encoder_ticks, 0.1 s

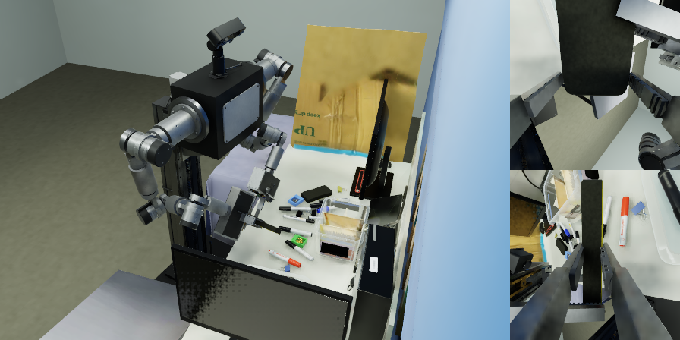R joints 87 -103 -71 -126 39 111 4, 329 -135 201, 29 68 -68, 0 -71 -71, 17. L joints -71 -119 156 -115 5 94 -54, 277 -114 185, 0 -70 -71, 0 -71 70, 72. Torso joints 666. Base. Camera 981 -1209 1285, -44 70 -56, 85 53 0
3039,880,1241,613,2497,3308,2094,17,1236,689,3824,744,2110,3118,1439,72,666,0,0,2048

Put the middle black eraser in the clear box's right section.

3039,880,1241,613,2497,3308,2094,0,1236,689,3824,735,2110,3123,1439,72,666,0,0,2048
